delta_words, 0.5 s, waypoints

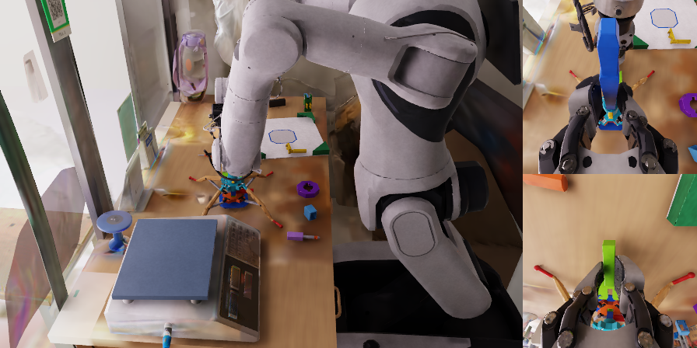R -96 793 1180, -7 100 1, 99 6 11, 13. L -82 656 1040, -12 49 86, 99 1 13, 15. Camera 825, 0 58 82, 100 0 0

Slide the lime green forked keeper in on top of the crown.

R left 2 away 12 tipnear 1 tipright 1 close 13 L right 4 down 2 near 1 tipaway 1 close 15
